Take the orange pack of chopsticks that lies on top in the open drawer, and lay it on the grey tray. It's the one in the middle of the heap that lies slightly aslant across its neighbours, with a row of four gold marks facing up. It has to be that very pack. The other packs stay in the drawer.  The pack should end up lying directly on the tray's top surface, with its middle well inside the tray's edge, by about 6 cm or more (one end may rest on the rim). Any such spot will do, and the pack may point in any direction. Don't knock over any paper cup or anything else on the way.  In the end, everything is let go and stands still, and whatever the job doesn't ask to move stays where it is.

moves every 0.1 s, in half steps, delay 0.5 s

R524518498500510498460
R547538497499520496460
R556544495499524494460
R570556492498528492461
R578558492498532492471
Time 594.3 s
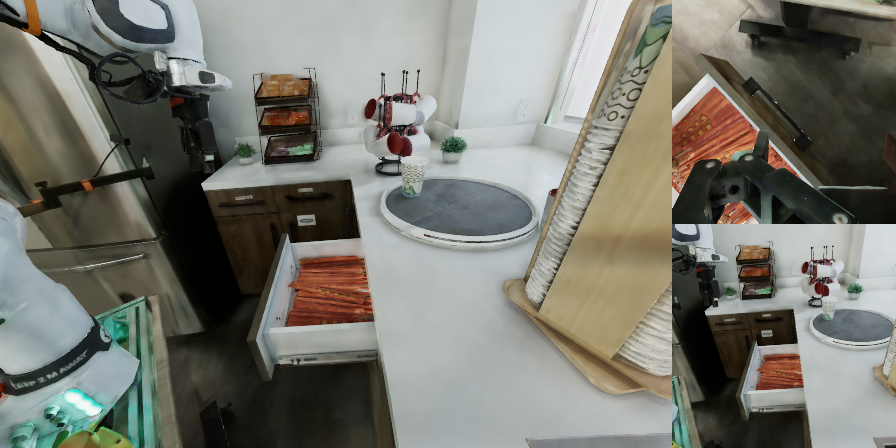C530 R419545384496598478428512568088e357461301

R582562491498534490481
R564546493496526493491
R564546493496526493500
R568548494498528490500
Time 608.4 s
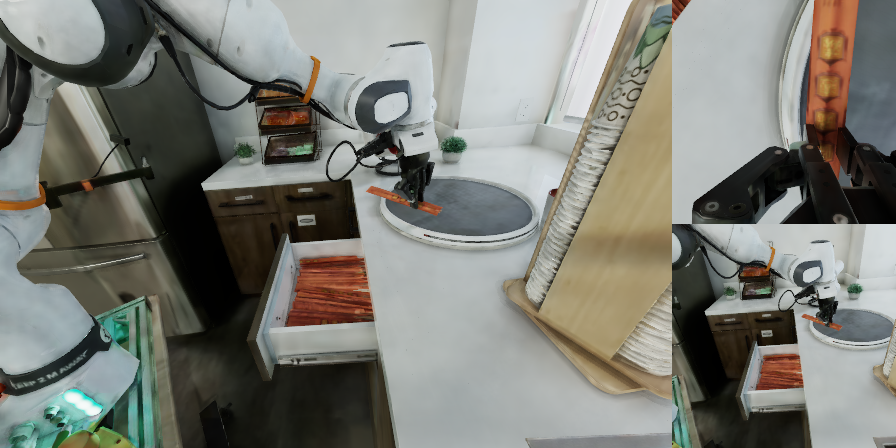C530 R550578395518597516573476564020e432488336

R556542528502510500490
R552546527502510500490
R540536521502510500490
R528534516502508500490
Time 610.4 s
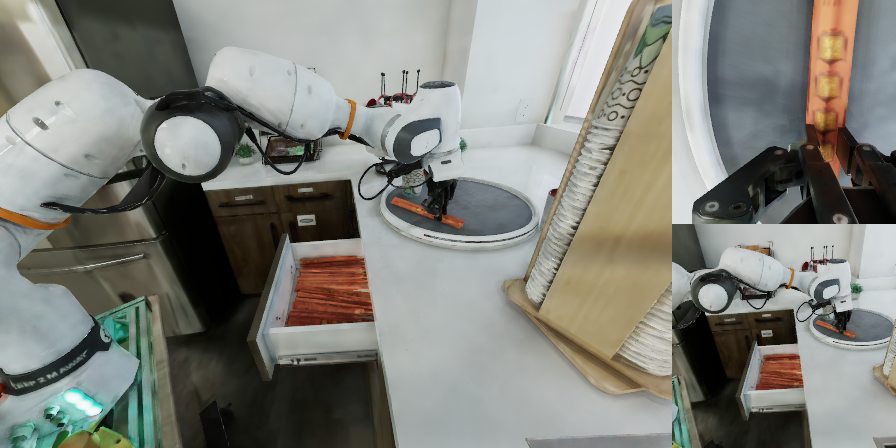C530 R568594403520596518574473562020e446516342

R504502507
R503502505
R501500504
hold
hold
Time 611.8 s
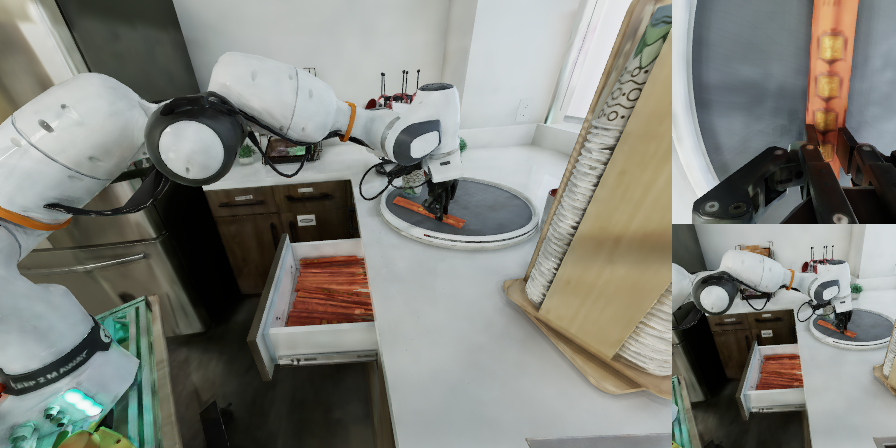C530 R569594404521596519575472560020e446517343

R498496499498500500527
R495482497498500500518
R495468497498500500508
R493436496
R486410493
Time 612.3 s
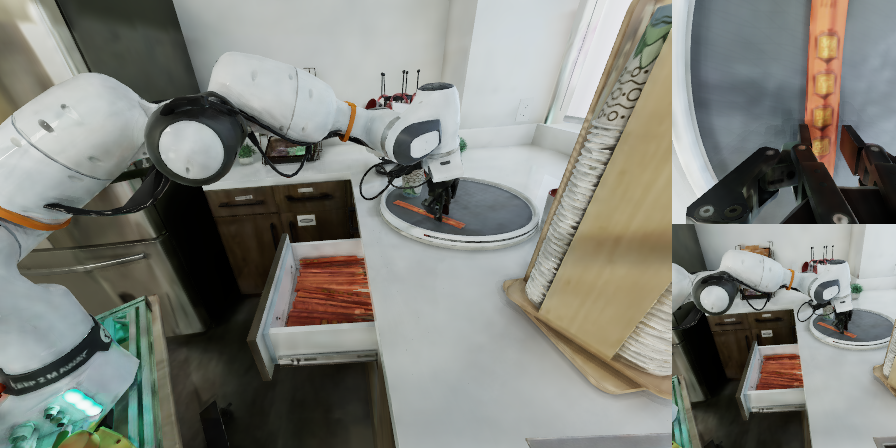C530 R569594404522596519575471560039e446517343

R474382488
R463366482497500505500
R456374478497500507500
R451390475496500507500
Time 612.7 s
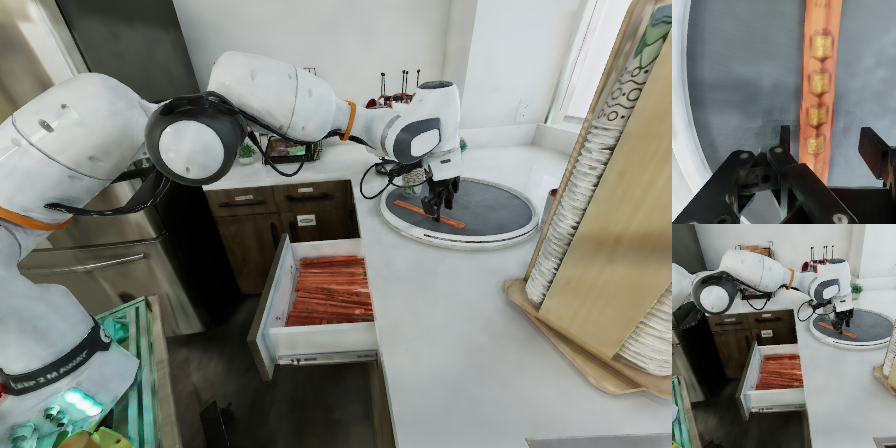C530 R570591405523595519574470560057e445516343

R456434478496500507500
R462470480496500507500
R467496483496502507500
R472506486496502507500
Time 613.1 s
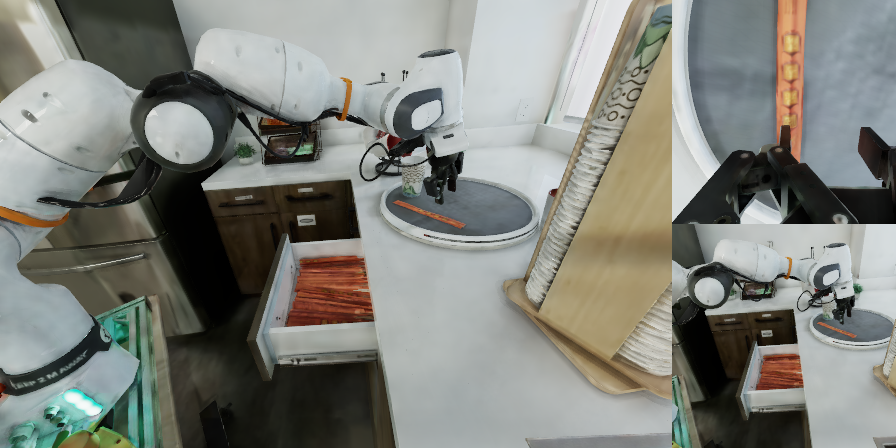C530 R570574405525595520574468560057e444510342

R474504488496500507500
R477498489497500505500
R479496489
R482496492
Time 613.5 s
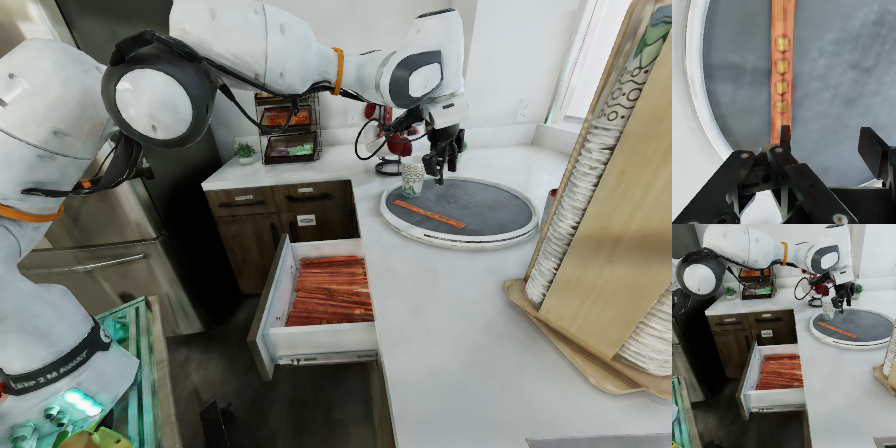C530 R568565403525595520574468560057e441504341

R488498493
R493500497
hold
R502504501
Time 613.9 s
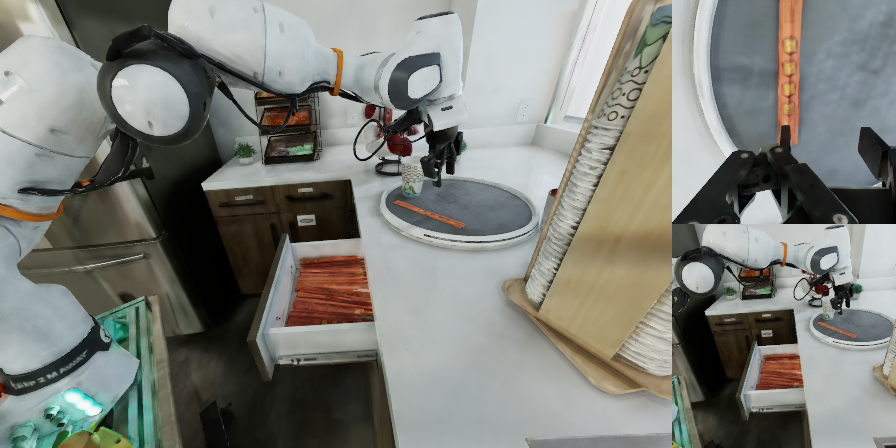C530 R566566403523595519574470560057e441503341

R504504501
R505502503
R505500503
R505500503
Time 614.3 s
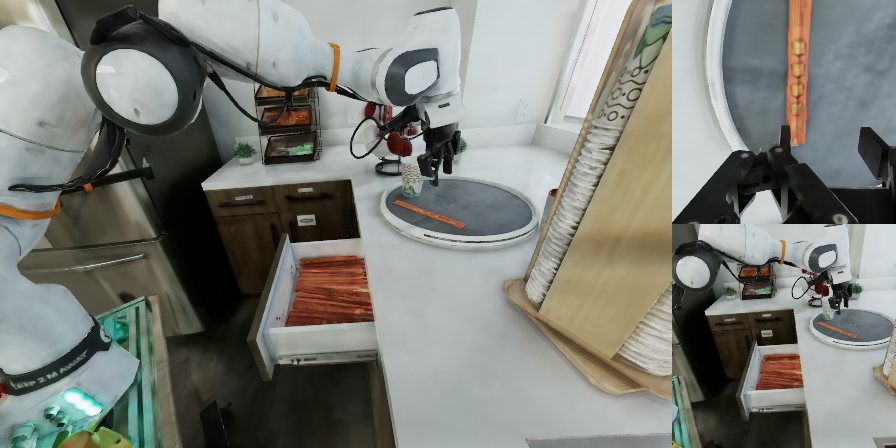C530 R564565402522596518575471560057e439500340

R505500503
R505500503
R505500503
R505500503
R505500503
R505500503
R505500503
R505500503
R505500503
R504502501
R504502501
R504502501
hold
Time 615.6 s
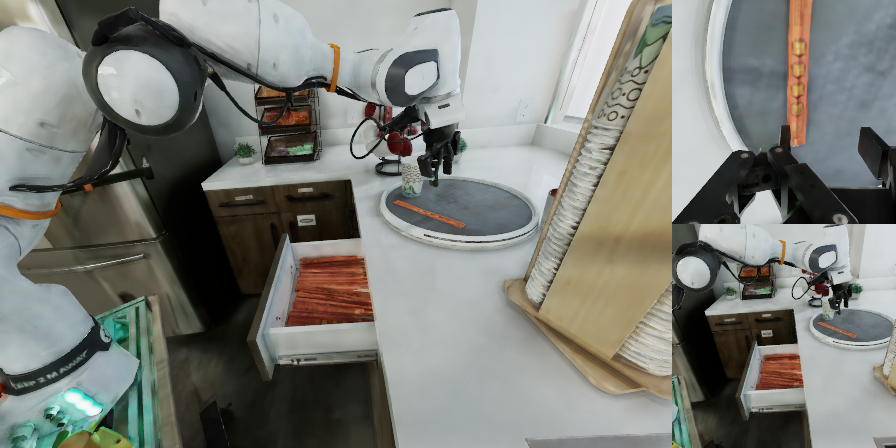C530 R564565402522596518575471560057e439500340

done
